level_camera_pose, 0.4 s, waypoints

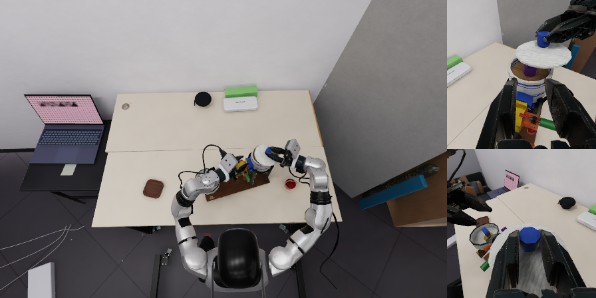R 165 778 367, -86 21 47, 50 11 86, 22. L 67 788 332, 77 26 58, 60 -1 -80, 30. Camera 1116, -1 90 44, 100 1 0
R541695342414521547550511586022 L517697333577526558560499420030

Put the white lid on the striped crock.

R539695344415517550552508585010
